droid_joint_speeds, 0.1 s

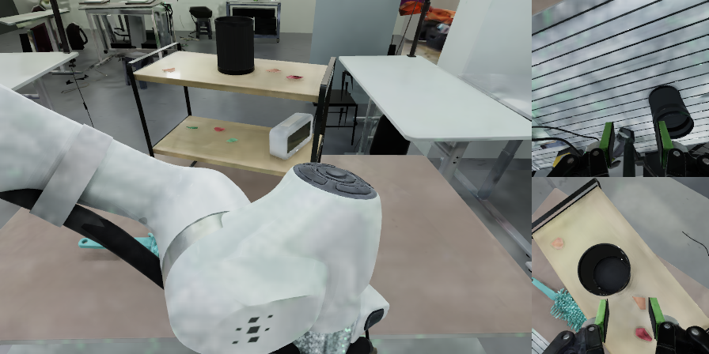R joints 32 3 1 -77 4 111 -4, 556 -26 627, 39 32 -86, 62 -78 0, 47. L joints -40 -5 -40 -136 -17 126 -51, 40 -55 202, -19 5 -98, -27 -96 0, 47. Camera -74 -9 674, 80 -3 -60, -3 -100 2

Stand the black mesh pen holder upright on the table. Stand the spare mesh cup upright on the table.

[0.03, 0.28, 0.02, 0.28, -0.03, -0.01, 0.05, 0.45, -0.09, 0.38, -0.09, 0.21, 0.01, 0.09, -0.25, 0.45]
